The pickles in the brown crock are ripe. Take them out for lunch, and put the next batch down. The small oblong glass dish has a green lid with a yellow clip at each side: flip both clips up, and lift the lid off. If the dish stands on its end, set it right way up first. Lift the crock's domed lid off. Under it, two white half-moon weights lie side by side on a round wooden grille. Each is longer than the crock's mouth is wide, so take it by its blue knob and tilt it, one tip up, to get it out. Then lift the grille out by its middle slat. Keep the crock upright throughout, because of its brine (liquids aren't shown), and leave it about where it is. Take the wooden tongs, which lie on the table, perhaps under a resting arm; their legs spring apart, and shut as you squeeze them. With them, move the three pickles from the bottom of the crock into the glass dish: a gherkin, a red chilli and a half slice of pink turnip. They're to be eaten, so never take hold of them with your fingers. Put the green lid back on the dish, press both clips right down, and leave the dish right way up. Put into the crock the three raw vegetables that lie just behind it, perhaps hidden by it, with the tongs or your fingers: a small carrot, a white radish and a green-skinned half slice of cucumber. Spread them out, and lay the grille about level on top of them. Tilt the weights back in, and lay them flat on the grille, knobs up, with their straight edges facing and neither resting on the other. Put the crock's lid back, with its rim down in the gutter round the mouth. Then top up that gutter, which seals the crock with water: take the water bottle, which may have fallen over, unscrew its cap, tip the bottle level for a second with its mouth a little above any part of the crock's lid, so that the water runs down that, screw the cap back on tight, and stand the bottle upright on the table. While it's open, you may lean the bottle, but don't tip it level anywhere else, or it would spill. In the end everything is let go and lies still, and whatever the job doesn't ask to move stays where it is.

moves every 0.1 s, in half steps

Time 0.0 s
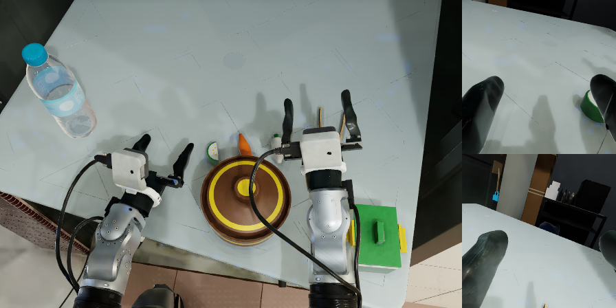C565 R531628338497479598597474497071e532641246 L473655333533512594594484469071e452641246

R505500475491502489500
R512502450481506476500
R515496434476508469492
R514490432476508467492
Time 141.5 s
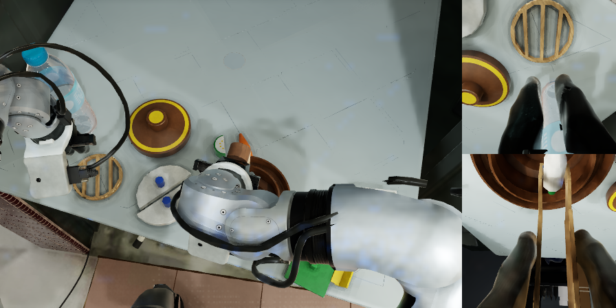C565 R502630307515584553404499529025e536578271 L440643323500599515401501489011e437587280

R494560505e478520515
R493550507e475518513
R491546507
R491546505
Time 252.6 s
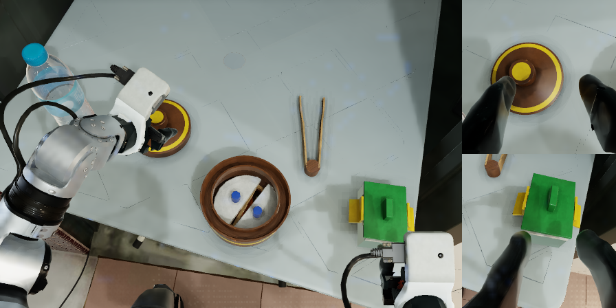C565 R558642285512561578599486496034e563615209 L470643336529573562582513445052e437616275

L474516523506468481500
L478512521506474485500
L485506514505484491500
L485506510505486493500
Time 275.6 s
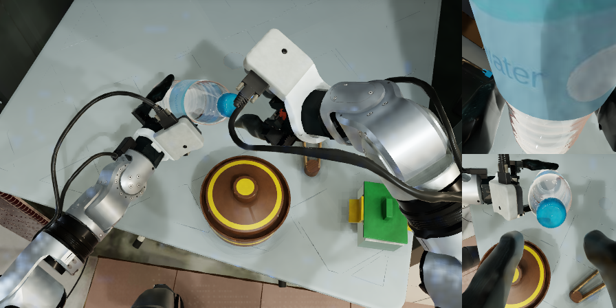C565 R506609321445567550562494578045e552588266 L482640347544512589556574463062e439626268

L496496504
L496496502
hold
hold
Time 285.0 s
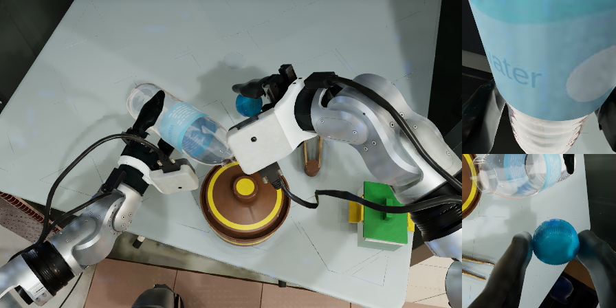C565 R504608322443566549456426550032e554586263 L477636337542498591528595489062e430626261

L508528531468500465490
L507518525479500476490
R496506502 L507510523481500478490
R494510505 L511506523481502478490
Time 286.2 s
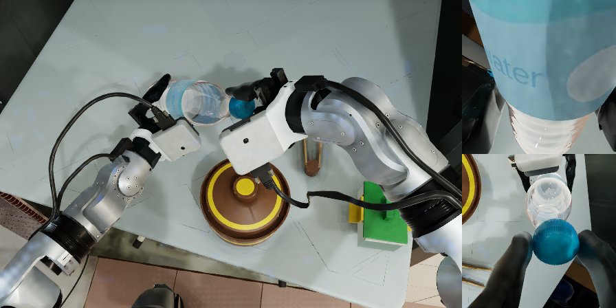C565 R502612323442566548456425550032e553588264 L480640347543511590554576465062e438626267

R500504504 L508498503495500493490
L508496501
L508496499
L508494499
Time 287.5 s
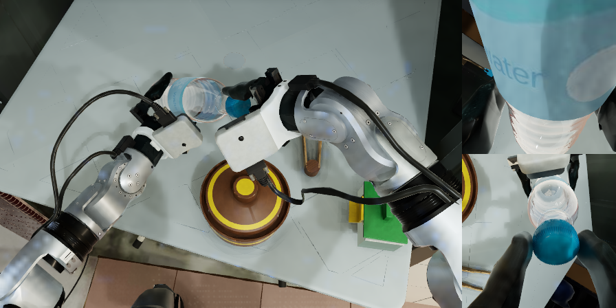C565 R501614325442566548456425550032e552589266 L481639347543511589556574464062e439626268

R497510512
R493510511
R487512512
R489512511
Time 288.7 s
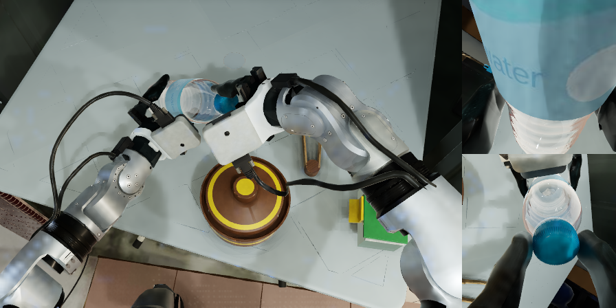C565 R497619329442566548456425550032e547591269 L480641347542513590556575464062e438626268

L510490499504504498490
L510490499
L510492499
L510492499
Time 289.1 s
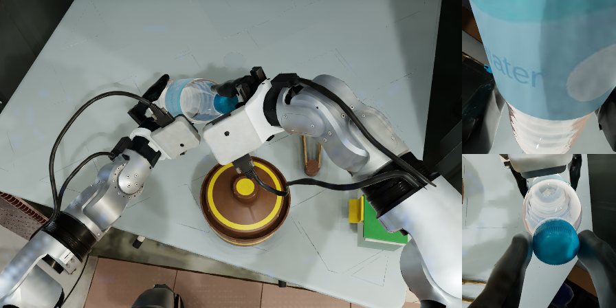C565 R497619329441566547456425550032e547591269 L480641347542513590556574464062e438626268

L510492499
L510492499
R500502500487514512490 L510492499
R500502500472530523490 L508492499
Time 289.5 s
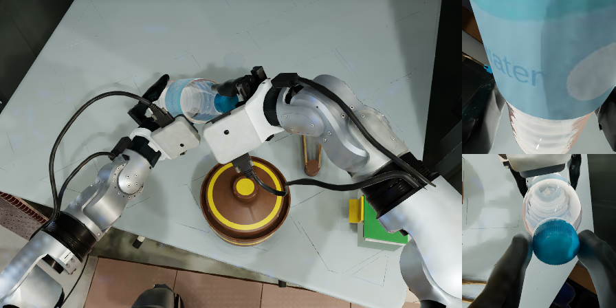C565 R497619329442566548460426554032e547591269 L480641347542512590556574464062e438626268

R500502500454550538490 L508492499
R500500500443562547490 L508492499
R498502500438570553490 L508492499
R498502500436572554490 L508494499
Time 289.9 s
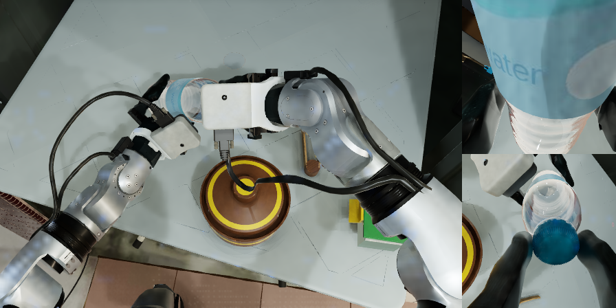C565 R497619329441565548505444582032e547592270 L480641347542512590556574464062e438626268

R498502500436572554490 L508494499
R500502498436570554490 L508494499
R500502500441566549490 L508494499
R500502500447560544490 L506494499
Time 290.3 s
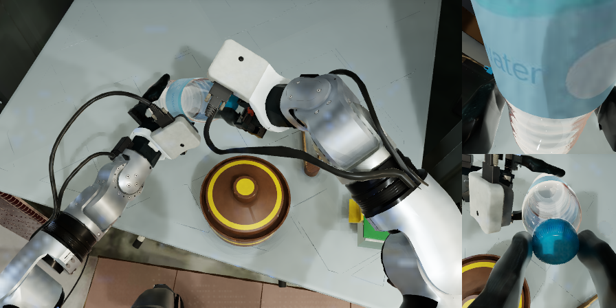C565 R497619329441565548552485584032e545593271 L480641347542512590556574463062e438626268

R500500500454554538490 L506494499
R500500500458548535490 L508492499
R500498500474528521490 L506490499
R500498500487512512490 L506490501
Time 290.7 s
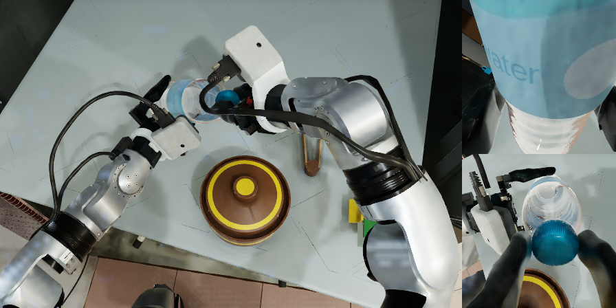C565 R497619329442566548571512569033e542595273 L481641347543513589555574462062e438626268

L504490502
L502492502
R496500500 L502490502
R496500500 L502490502
R496500500 L502490502
R496500500 L502490502
R498498498502500500514 L502490502
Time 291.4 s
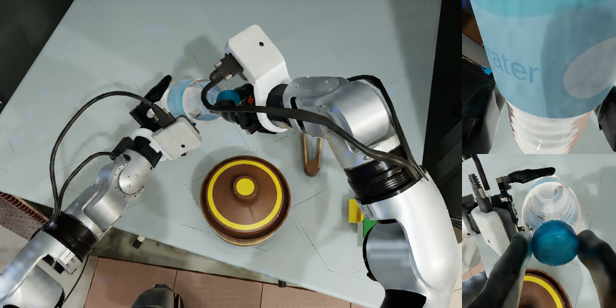C565 R497619329442566548572514568033e542595273 L481641347543513589556574462062e439626268

R500496496502500500513 L502490502
R500496498502500500510 L502492502
R500496496 L485510506496494502490
R516478482 L483514506494494505490
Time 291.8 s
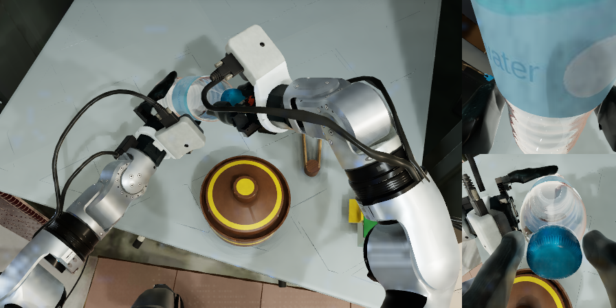C565 R498618329443566549573513567044e543595272 L483638347546509588557574463062e439626268

R535460468 L484514504496494504490
R538450459 L488510503
R541460455502496500500 L474512499491498493490
R549474450504498500500 L459516497484498484490
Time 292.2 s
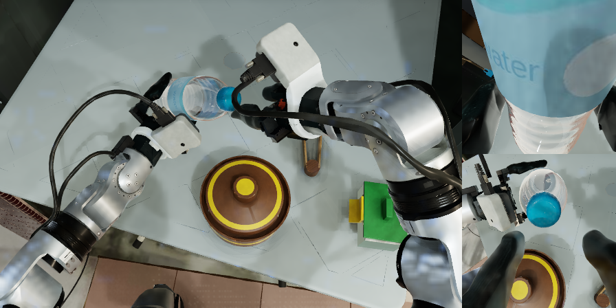C565 R507612323444566550574513566044e550593268 L480640347544512589558572462062e438626267

R551484452504500500500 L455514493481498478490
R549490450504500500500 L457508491483498476490
R553492452504502500500 L456506489483498474490
R551494454504502500500 L460502488483500474490
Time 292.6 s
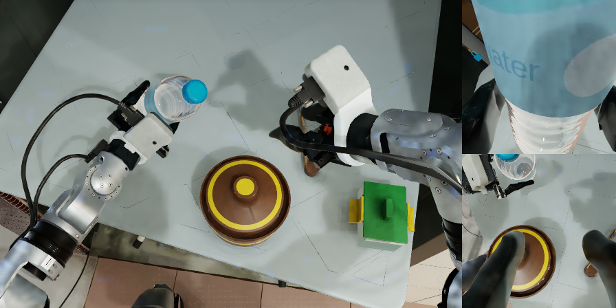C565 R519612316447565554577512563044e559594259 L472642346544516588567560456062e434626264

R551492452506502499500e545490434 L460502488483500474490
R553494452506502501500e542486427 L458504487481500474490
R549496454 L460504488483498476490
R545500455502500502500 L458502489483498476490
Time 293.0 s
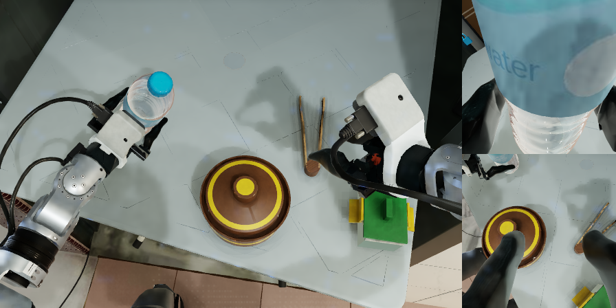C565 R530611308448564557579511560044e566592246 L464643344545520587575545451062e430626262

R553498456504502500500 L456504487483498474490
R556496459506504499500 L456504487483498474490
R554494460508502501500 L456504489483498474490
R556492459508502501500 L452506489481498474490
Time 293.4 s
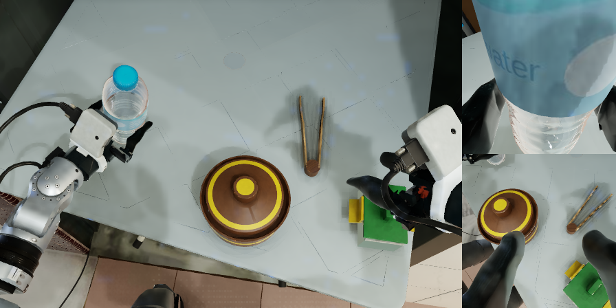C565 R542612300451564560582510556044e568588233 L458644342548522585580528448062e427625259

R554490462508502499500 L452508487481496476490
R550488464508502501500 L452508487481496476490
R546494466504502502500 L454510489481496478490
R545498471504504504500 L459508491484496482490
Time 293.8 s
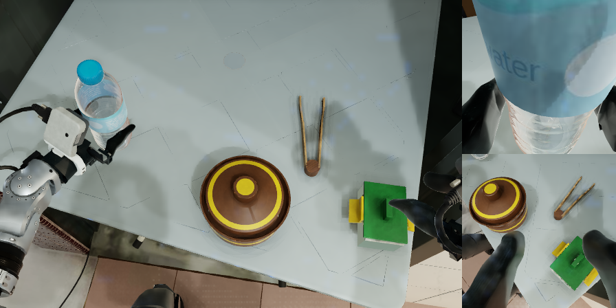C565 R552610293454562564584507554044e566581222 L450645340550524583584511447062e425624258

R537500476 L465508490486498483490
R526502483 L475506493491498489490
R513504490 L479516494493498493490
R506504495 L481522494495498494490
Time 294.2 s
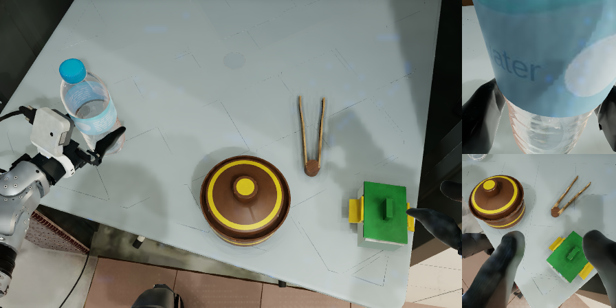C565 R555610291453560565584507554044e564579220 L447647339550526583585504447062e425624258

R506502495 L481524496495498494490
R504502498 L487518495497498494490
R504502498 L490516497497498494490
L492514497497500494490
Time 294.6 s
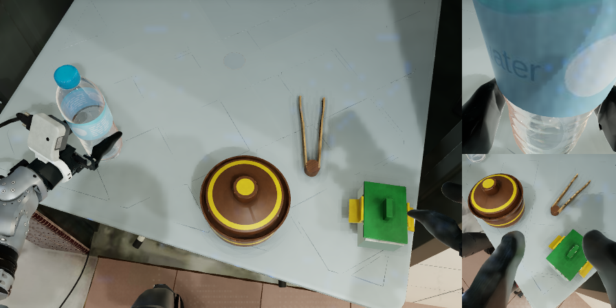C565 R556611291454561565584507553044e564579219 L445650339550526582585500448062e426625258

L492512497
L496508498
Re504510498 L498510498
Re504510498 L500508500500500498514
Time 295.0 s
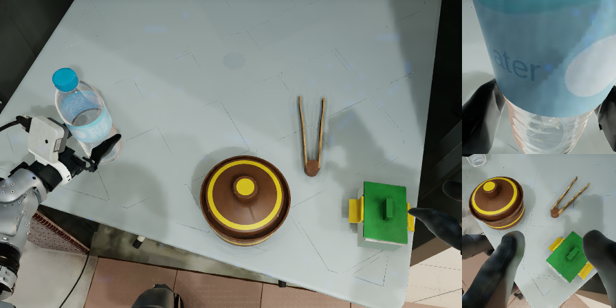C565 R556609291453559566584507553044e564579219 L444652339551526582585498448062e427625259

R502506498 L498504498500500500510
R502512496 L500502498500500500508
hold
L500502498
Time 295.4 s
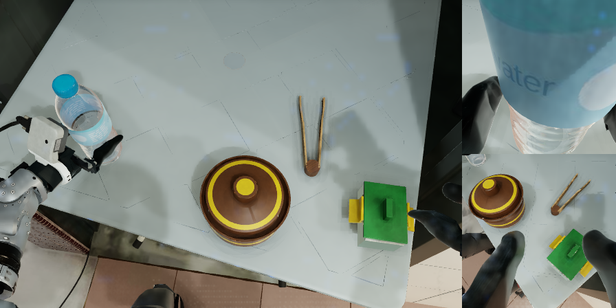C565 R556610290454561565584508553044e565580219 L444652339550526582586498448070e427625259

L500502496
L500502496
L500502498
hold
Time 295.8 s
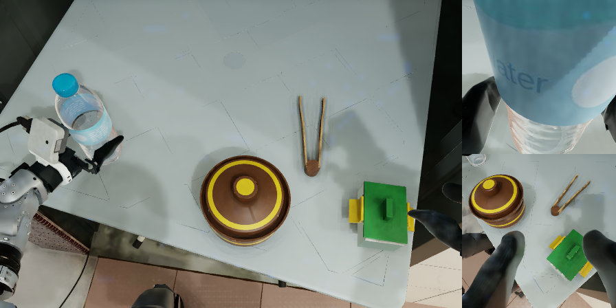C565 R556610291454560565584508553044e565580219 L444652339551526582585498448070e427625259

hold
L495502494
L491500489
L486496480
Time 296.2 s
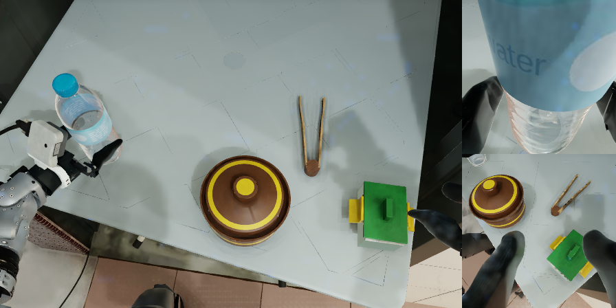C565 R556610291453560565584508553044e565580219 L443653337551526582585498448070e426626257

L483490476
L483490472
L483488474
L481488472
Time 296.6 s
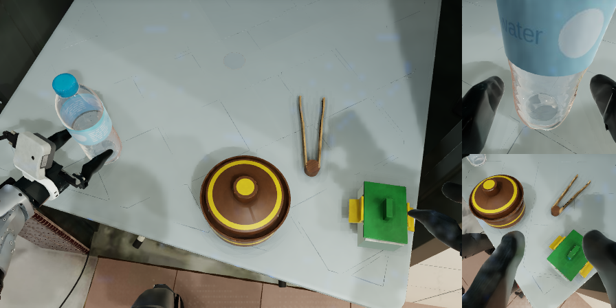C565 R556610291453560565584508553044e565580219 L440652332551527582585498448070e422625252

L478488470
L476480465
L476474465
L481474472
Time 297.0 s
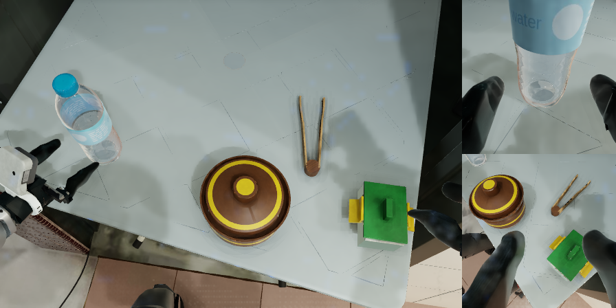C565 R556610291453560565584508553044e565580219 L436650325551527582585498448070e418623245

L483458478
L481440478
L488450485
L498472496
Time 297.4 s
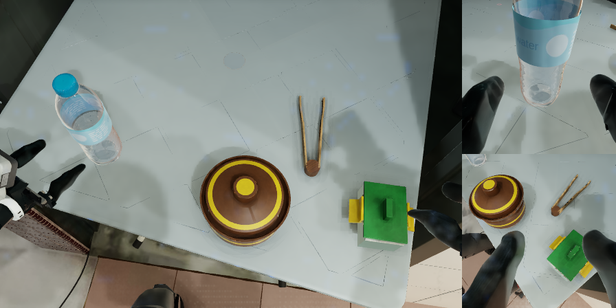C565 R556610291453560565584508553044e565580219 L434643322551526582585498447070e414619241

L498490502
L494496501
L494496501
L492496501
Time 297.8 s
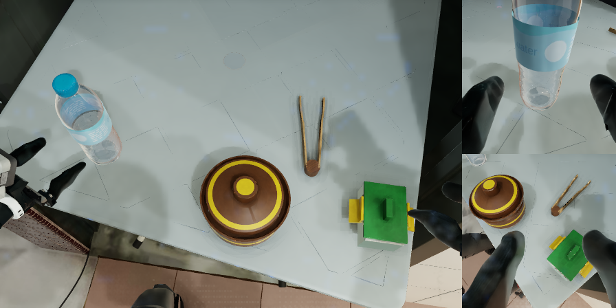C565 R556610291453560565584508553044e565580219 L434642322551525582585498447070e414619241

L494498501
L496500498
hold
hold
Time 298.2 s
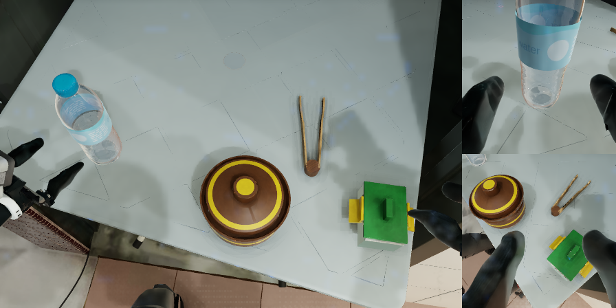C565 R556610291453560565584508553044e565580219 L433642322551526582585498448070e414619240

hold
hold
hold
hold
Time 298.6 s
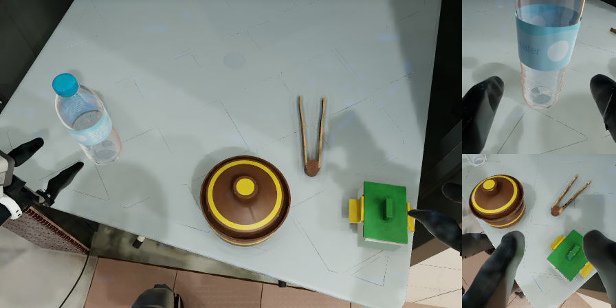C565 R556610291453560565584508553044e565580219 L433642322551526582585498448070e414619240

hold
hold
hold
hold
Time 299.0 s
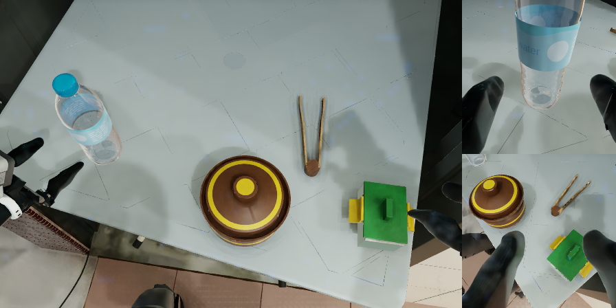C565 R556610291453560565584508553044e565580219 L433642322551526582585498448070e414619240

hold
hold
hold
hold
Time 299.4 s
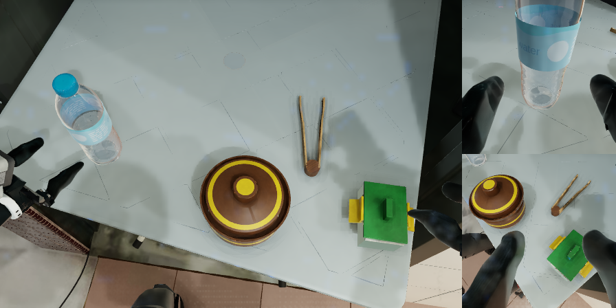C565 R556610291453560565584508553044e565580219 L433642322551526582585498448070e414619240

done
